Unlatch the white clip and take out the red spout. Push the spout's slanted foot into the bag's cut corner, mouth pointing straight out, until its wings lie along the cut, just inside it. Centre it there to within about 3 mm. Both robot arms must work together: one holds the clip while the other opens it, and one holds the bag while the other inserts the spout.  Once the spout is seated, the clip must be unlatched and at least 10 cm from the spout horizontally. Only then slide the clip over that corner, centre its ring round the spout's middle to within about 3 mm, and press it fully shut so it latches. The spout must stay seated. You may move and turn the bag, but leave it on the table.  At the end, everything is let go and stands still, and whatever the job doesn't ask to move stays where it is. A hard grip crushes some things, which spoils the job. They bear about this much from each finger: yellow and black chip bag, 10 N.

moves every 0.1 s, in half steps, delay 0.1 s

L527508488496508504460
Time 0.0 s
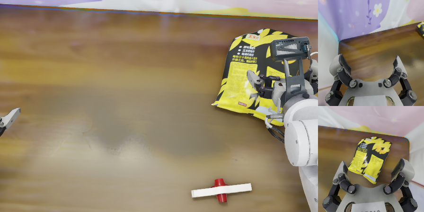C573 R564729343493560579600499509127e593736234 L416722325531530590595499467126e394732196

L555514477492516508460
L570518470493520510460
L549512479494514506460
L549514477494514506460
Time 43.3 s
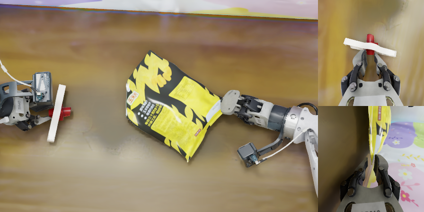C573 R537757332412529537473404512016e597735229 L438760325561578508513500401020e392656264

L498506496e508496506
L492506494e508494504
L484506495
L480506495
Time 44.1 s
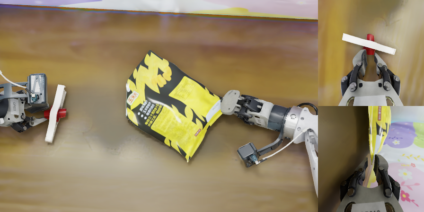C573 R537757332412529537473404512016e597735229 L434761324561578508513500401020e392656264

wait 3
L504502498
L510502499
L516502501
L518500501
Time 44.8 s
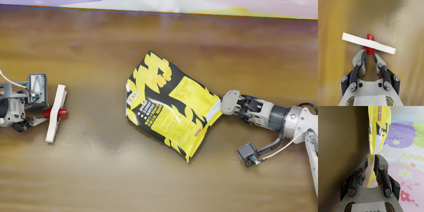C573 R537757332412529537473404512016e597735229 L435761325561578508513500401020e393656264

L512500499492500500490
L506500500482500499490
L500500502488500499490
L498500504
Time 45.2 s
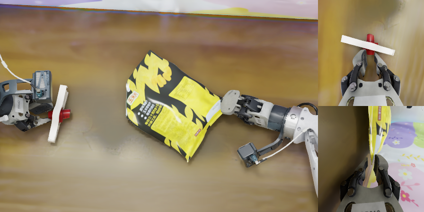C573 R537757332412529537473404512016e597735229 L437761324562579502513492401020e395656266

L500500502
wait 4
L504500500502488500490
L506500498504476502490
L503500490504472502490
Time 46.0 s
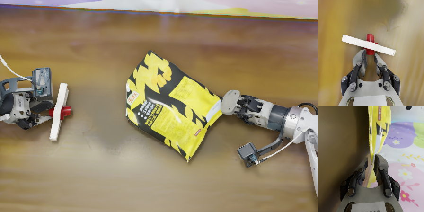C573 R537757332412529537473404512016e597735229 L438761325561578509522494403020e394655265

L505500490504472502490
L506498492502480500490
L504498492500490500490
L498498496
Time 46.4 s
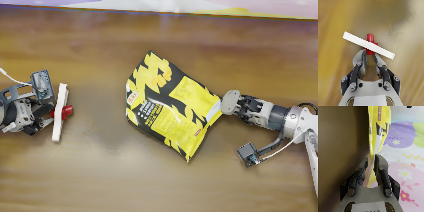C573 R537757332412529537473404512016e597735229 L438761324559579519536496407020e391652262

L494498496
L486500495
L482500495
L486500495
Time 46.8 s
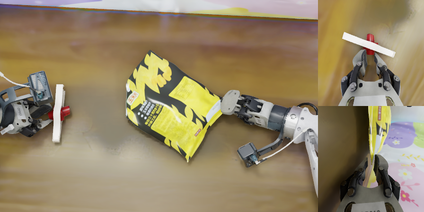C573 R537757332412529537473404512016e597735229 L436761323559579519537496407020e390651260

L486498497
L484498495
L484498495
L484498497
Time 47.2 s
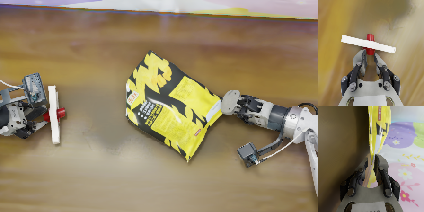C573 R537757332412529537473404512016e597735229 L433761322558579519537496407020e389652259

L490498497
L494498500e490506493
Le492504494
hold
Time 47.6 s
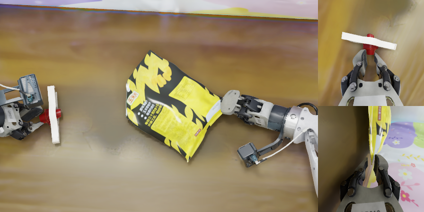C573 R537757332412529537473404512016e597735229 L432761322558579519537496407020e388652258

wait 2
L500498498
L500496498
L498496496
L496498496
